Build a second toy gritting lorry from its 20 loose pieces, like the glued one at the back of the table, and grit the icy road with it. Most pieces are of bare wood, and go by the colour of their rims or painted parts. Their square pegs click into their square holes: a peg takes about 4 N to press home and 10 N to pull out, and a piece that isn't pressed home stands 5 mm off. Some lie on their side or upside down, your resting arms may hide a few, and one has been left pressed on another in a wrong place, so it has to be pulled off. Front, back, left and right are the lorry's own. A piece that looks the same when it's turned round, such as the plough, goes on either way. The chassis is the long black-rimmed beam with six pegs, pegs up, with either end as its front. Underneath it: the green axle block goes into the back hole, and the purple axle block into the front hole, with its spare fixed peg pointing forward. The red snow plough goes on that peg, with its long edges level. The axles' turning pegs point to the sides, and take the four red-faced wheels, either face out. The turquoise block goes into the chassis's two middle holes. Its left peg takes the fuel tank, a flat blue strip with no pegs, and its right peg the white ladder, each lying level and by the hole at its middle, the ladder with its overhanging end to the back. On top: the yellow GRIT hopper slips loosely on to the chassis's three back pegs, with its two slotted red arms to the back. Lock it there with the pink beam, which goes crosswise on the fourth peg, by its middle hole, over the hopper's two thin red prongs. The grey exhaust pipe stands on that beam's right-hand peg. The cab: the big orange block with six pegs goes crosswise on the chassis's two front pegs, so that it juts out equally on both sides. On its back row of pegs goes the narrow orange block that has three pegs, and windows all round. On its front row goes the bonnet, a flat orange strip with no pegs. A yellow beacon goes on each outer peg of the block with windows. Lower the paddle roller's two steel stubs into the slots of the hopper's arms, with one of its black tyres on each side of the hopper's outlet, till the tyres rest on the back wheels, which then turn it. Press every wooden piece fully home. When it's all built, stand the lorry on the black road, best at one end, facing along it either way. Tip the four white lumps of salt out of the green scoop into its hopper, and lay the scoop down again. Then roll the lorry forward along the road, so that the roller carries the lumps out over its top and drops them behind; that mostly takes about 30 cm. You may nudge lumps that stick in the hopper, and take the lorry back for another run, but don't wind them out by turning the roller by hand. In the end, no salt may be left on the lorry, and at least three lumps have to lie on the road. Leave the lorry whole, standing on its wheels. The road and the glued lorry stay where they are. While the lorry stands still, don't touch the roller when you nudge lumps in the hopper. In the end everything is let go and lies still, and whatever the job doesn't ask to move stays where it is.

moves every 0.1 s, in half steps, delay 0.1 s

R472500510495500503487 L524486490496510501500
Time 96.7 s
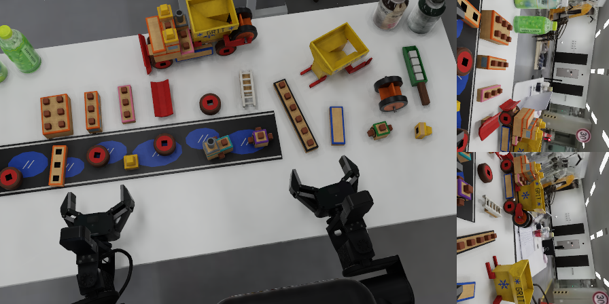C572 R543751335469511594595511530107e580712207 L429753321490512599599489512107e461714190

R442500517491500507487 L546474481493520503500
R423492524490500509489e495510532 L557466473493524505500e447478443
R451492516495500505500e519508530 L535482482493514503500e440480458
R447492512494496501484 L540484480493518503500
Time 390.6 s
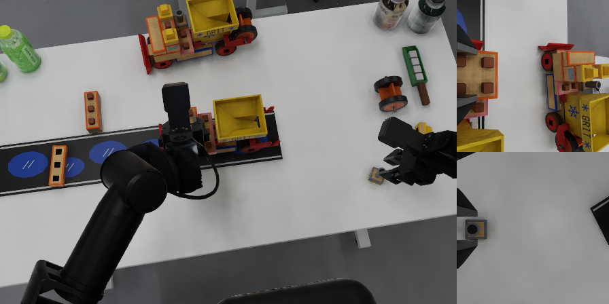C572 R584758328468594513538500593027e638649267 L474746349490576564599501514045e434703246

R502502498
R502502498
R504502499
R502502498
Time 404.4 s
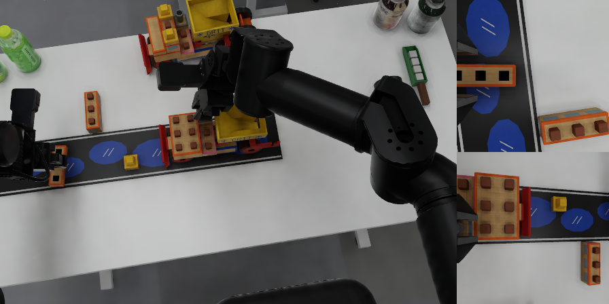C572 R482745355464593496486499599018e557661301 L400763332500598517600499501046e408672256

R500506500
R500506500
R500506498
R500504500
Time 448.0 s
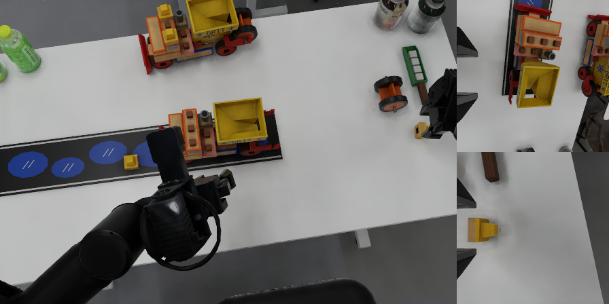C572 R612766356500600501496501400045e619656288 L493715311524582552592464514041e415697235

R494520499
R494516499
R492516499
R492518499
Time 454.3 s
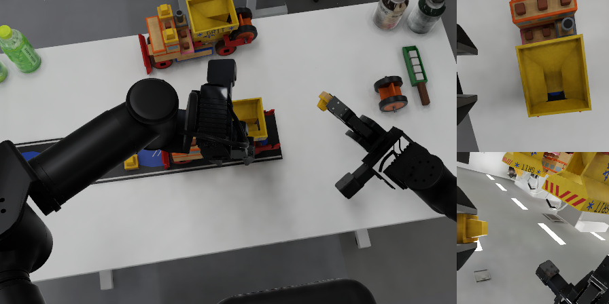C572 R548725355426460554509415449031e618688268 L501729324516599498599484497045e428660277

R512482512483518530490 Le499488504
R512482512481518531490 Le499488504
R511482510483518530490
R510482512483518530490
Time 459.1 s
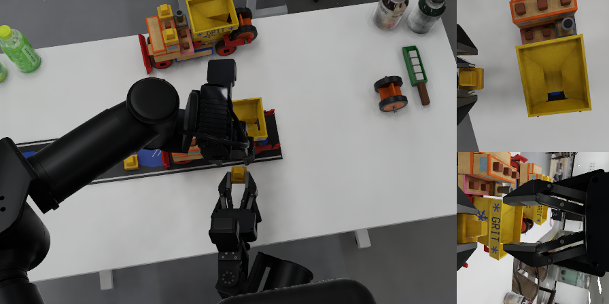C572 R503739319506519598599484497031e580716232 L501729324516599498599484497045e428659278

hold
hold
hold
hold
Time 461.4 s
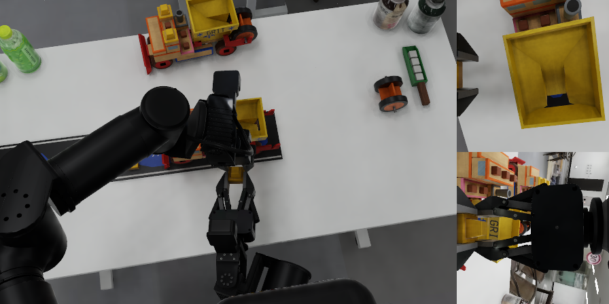C572 R502738319506518598599484497031e580715233 L503740324516599497599484497031e433663278

L500502498500500500470
L500502498500500500470
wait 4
R500500500500500500514
R500500500500500500511
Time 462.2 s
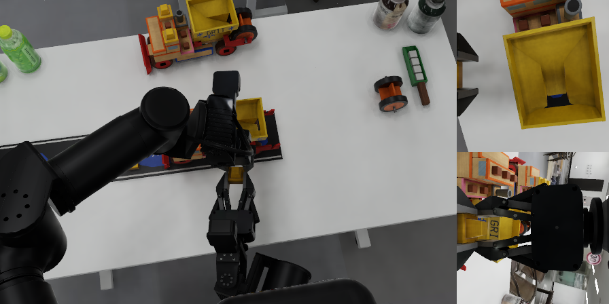C572 R502739319506518598599484497031e580715233 L503741324516599497599484497031e433664278

R501498496500500500509
R500498490
R498496461
R497494435
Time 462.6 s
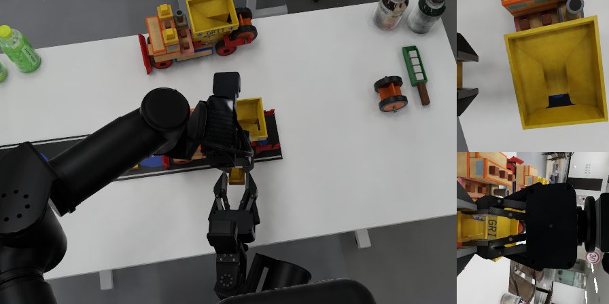C572 R503737317507517598599484496040e581715232 L503741324516599497599484497031e432664278

R494498448
R525510484490498500500 L490484509502498502490
R558514507484498501500 L483468515503496505490
R553510511488500500500 L487472516
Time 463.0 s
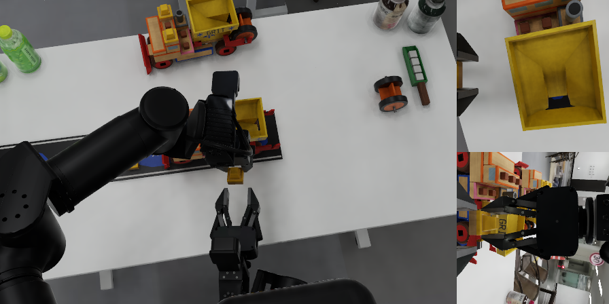C572 R505737311505522597599485498040e584715229 L502739325515599497599485497031e432663278

R547510520490500500508e533492485 L487480516506498503490
R552516531486498502508e536492488 L481484517506496503490
R569518538484500501506 L476482520506494503490
R544510526490500500500 L483488515504496503490
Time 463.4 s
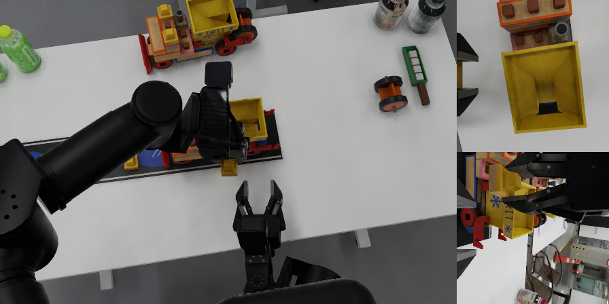C572 R517740317503533594599486501048e593713228 L498735328513599501599487500031e430661278

R544510526490500498500 L483494515505496505490
R552516529486498502500 L479496519505496505490
R567514539486500500500 L474496522505496505490
R544510526492500499500 L483498515504496503490
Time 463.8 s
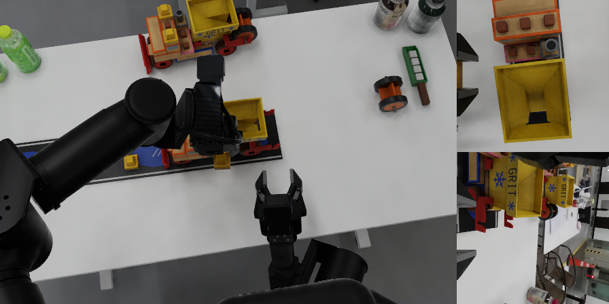C572 R525743322502540592599487503048e599711229 L495734331510599504599490502031e429660278

R542508527492500501508 L481500515506496503490
R552516531486498502508 L477500518505494505490
R568514542486500500506 L474500522505494505490
R544506528492500501500 L483500515503496505490
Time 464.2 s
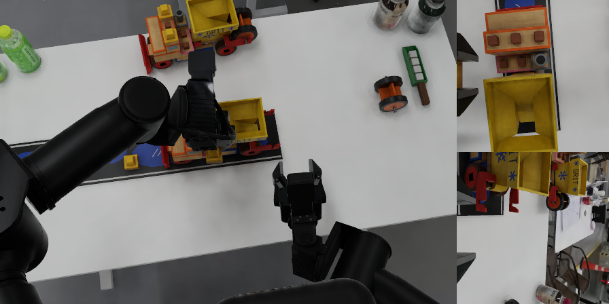C572 R535746328501548588599488505055e605709231 L491734334507599508600493504031e428659277

R542504527492500501505 L481500515503496505490
R551514533486498502505 L476500520505496505490
R568512544488498500500 L472500524507494505490
R548506530492500499500e515490507 L481500515506494503490
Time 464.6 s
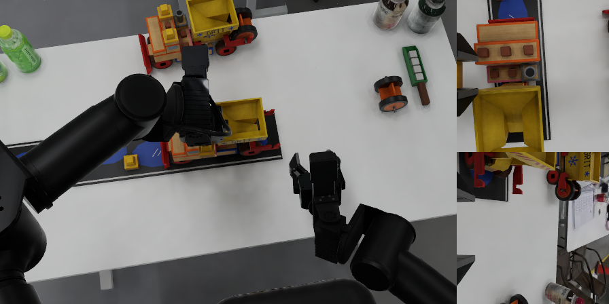C572 R544748334499556583599490508059e611706234 L486734338503599511600496507031e427658277

R546508528490500498500e511492508 L484500514504496503490
R550514530486500502500 L481502517505496505490
R568514544486500500500 L474502524505494505490
R545506532492500501500 L481500515504496503490
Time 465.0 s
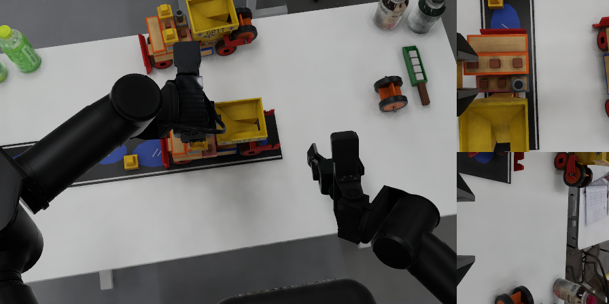C572 R554750340498563578599492510060e615703237 L483734341500599515599498510031e426658277

R548506530492500499508 L486504510
R552516531486498502508 L490510509504498503490
R570512544486500500506 L488514510
R547504532492502499500 L495512503
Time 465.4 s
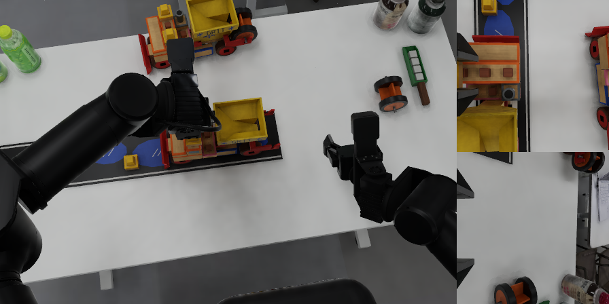C572 R565753347496570571599494512067e619699242 L479736344498598518599500512031e426658277

R544506529492500501505 L498512502
R550516530488498502500 L502514500
R570512544486500500500 L500516498
R546506530490500500500 L500512498
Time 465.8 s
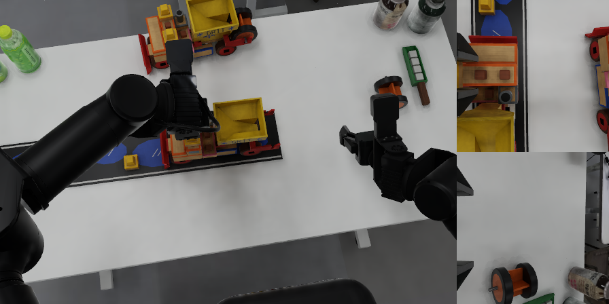C572 R573756352495575566599495513071e621696247 L479737344498598518599500512031e426659277

R545504532492502501500 L500506500
R551514533486500502500 L502504500
R563512539486500500500 L502504500
R544506528492500501500 L502504500
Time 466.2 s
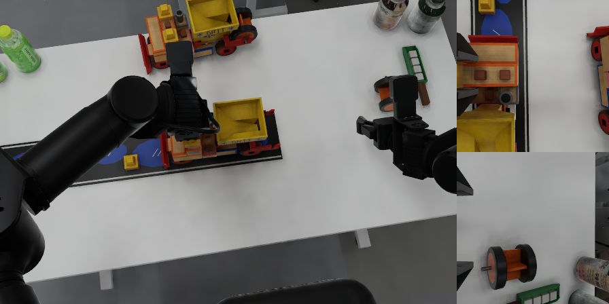C572 R584758360494581558599498514071e622693254 L479739344498598517599500512031e427659277

R535506522492500501508 L500504500
R532510517490498500508
R531506521492498499506
R526506516
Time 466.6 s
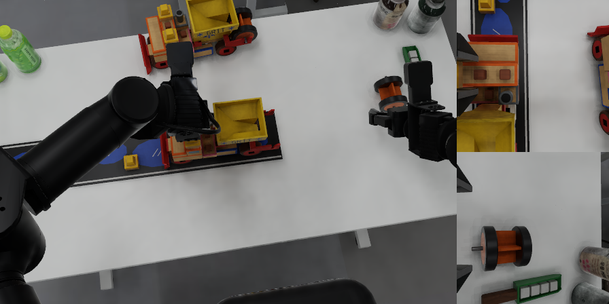C572 R591759364493584554599499515079e622690260 L479739344498598517599500512031e427659277

R520506511496500501500
R517506507 L500502500
R515504507496500499500
R513506506
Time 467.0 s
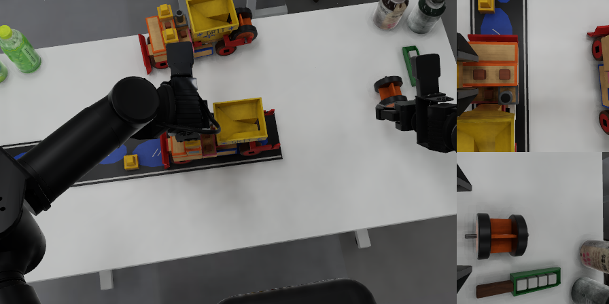C572 R594760366493585552599500515079e622688263 L479739344498598517599500512031e427660277

R513504508496500499500
R513504506494500501500
R508502503
hold
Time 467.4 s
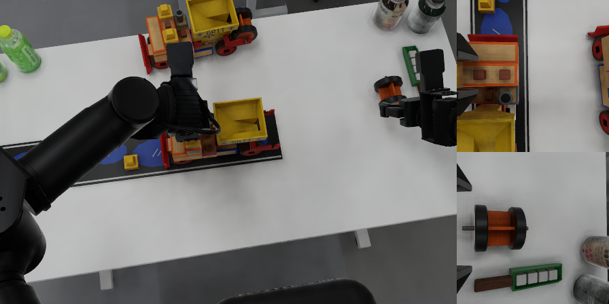C572 R597760367493586550599500515079e621687265 L479739344498598517599500512031e427660277

R498504498
R498504498
hold
hold
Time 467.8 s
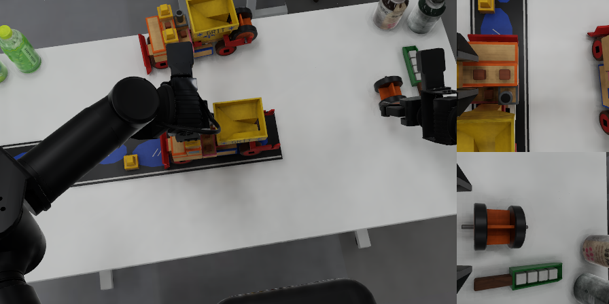C572 R596761367492587549599500515079e621687266 L479739344498598517599500512031e427660277

hold
L500504498502498500490
L498506498506498503490
L499504494
L499504496
L498504498
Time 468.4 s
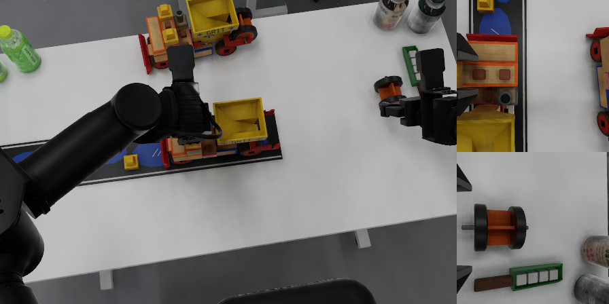C572 R596761367492587549599500515079e621687266 L479740343497598520599501513031e426660276

L498504498
L498504500
L498504500
L498506498
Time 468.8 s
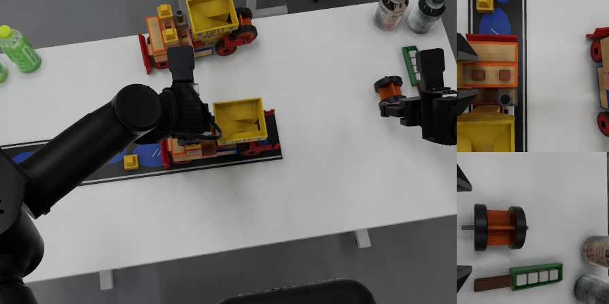C572 R596761367492587549599500515079e621687266 L479741344497598520599501513031e426661276

L500506498
L500506498
hold
hold
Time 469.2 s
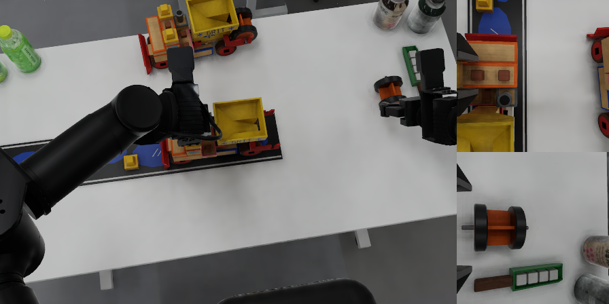C572 R596761367492587549599500515079e621687266 L479741344496598520599501513031e426661276

hold
L500504498
L500508498
L499512496
L499518494
L497518491496500499490
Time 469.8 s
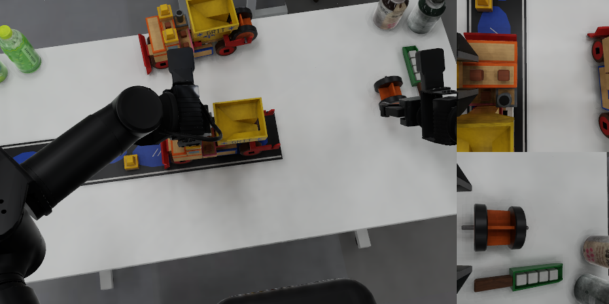C572 R596761367492587549599500515079e621687266 L479743344497598520599501513031e426661276

L497516491
L497514491
L497512491
L499508494
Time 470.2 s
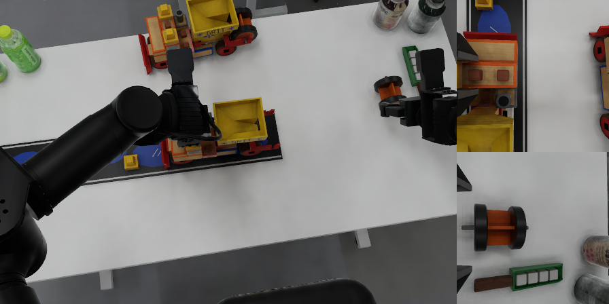C572 R596761367492587549599500515079e621687266 L479743344497598520599500513031e427662276

L499502496
L498498498500500502490
L500494498
L500494498
L500496500
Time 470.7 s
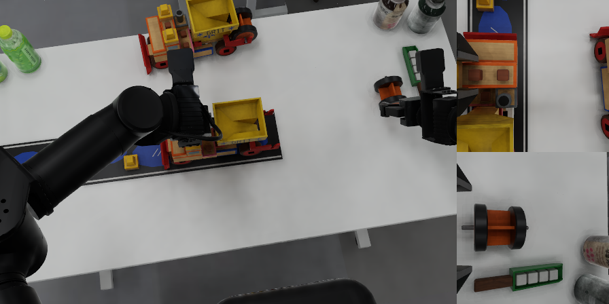C572 R596761367492587549599500515079e621687266 L479743343496598519599501513031e427662276

L500496500
L500496500
L500494500
L500494500
L502496502
L502496502
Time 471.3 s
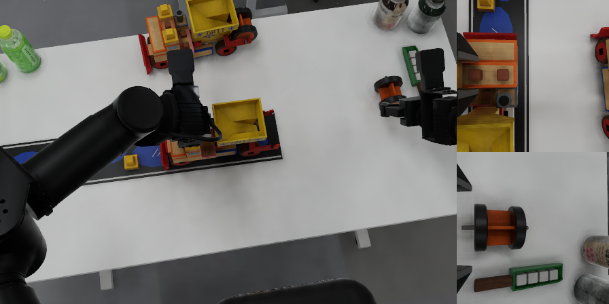C572 R596761367492587549599500515079e620687266 L479743343496598519599501513031e427662276

L502496502
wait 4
R499516508 L500502500500500500514
R497534516 L500506500500500500511
R493538517498498500500 L500502498500500500509
R495532517 L499498496
R497520518 L497484493
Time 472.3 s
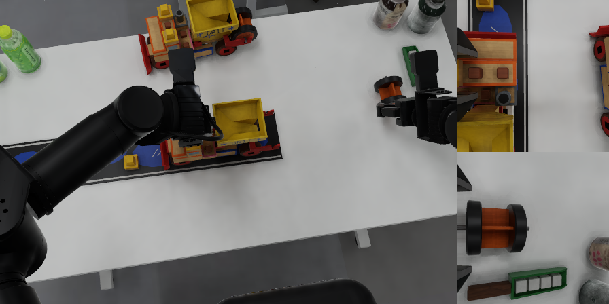C572 R596767370492587548599500516079e617688269 L480742343497598519599501513040e426661276

R498516512 L495474493
R499510508 L497474495
R499506504 L496488497
R499502504 L497492495
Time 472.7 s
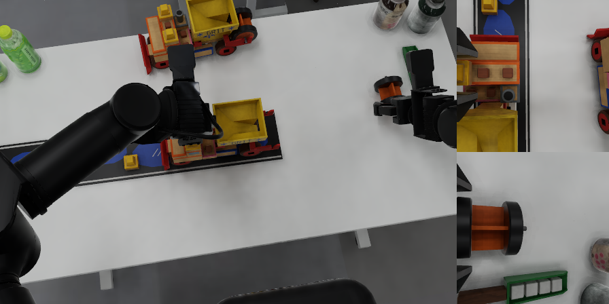C572 R596770372492587548599500516079e615688271 L480737342497598519599501513040e425660276

L495490493
R497500504 L497488495
R499502504 L494490497
L495490495
